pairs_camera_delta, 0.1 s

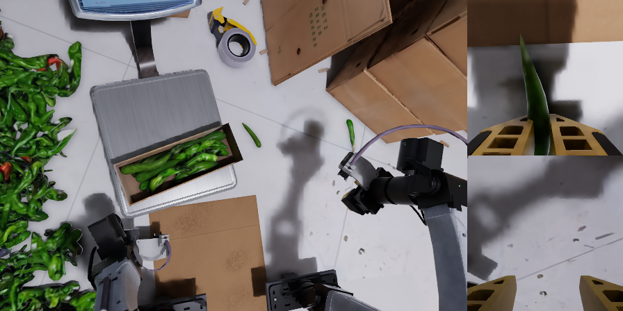R 298 87 716, -25 11 96, 67 -70 26, 44. L -279 242 772, -25 12 96, 10 99 -10, 8. Camera 851, 25 -11 -96

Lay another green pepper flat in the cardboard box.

R: position x=+0 y=+0 z=+0 rotation rx=+0.0 ry=+0.0 rz=+0.1 grip=+1 | L: position x=+7 y=-4 z=-25 rotation rx=+0.4 ry=+0.0 rz=+0.1 grip=-3
